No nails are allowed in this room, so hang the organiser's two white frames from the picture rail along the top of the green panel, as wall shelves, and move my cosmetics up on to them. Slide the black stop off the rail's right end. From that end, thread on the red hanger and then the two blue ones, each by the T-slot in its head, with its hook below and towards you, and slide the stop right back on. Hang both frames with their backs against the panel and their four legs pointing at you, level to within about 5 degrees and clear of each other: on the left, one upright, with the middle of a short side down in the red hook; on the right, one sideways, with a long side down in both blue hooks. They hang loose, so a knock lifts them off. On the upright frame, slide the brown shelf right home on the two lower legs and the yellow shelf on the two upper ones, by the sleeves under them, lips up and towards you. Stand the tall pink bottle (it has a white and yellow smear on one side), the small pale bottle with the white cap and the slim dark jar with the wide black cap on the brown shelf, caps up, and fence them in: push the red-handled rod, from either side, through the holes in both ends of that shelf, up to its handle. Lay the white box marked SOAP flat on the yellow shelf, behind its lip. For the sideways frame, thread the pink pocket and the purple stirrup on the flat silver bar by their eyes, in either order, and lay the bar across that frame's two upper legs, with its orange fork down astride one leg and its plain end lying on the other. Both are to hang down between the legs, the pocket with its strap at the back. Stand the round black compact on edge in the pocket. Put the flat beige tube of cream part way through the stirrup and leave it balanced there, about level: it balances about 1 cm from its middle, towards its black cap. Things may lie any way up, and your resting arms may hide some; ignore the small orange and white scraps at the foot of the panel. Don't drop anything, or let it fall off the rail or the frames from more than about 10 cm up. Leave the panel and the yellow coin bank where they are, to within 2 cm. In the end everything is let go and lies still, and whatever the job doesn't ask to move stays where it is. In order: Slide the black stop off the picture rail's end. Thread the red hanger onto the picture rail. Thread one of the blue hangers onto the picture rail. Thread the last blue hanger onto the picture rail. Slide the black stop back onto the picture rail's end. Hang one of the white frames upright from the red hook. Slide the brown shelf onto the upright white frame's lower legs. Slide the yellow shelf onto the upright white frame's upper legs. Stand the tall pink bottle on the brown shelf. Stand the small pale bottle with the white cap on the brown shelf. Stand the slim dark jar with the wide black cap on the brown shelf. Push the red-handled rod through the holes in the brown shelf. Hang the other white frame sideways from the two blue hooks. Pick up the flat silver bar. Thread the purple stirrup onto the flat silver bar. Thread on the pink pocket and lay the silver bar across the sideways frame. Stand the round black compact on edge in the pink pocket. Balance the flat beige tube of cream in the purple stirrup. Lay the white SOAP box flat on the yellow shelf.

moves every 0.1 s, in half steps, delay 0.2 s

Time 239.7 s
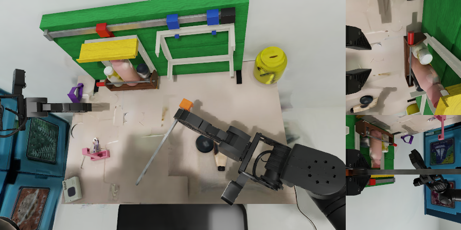C568 R471641299416500554500400500010e563605201 L390668321559577524581445479038e325601233

L407544577508484541506
L414546580506482542505
L426546581505484540505
L434544582505484538500
L456534560503488526500
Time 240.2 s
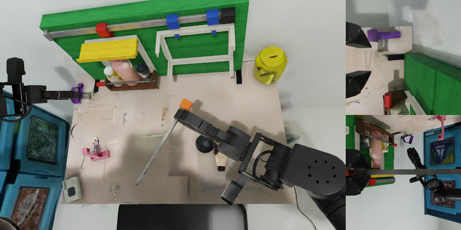C568 R471641299416500554500400500010e563605201 L364681340520591536598482489045e329603242

L474520544502492516500
L481508523501496510500
L495500511
L497498504
L497498504
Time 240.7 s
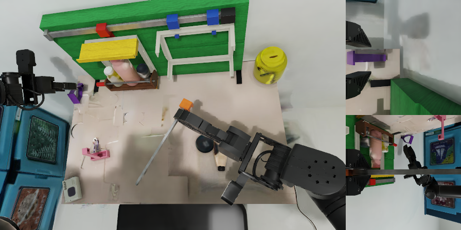C568 R471641299416500554500400500010e563605201 L356688351501592538600500496047e337606250

L499498504
L499498504
L499498504
L496498503
L496498503
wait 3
L499504504
L501508506
L503520508
L502530512
L502536514
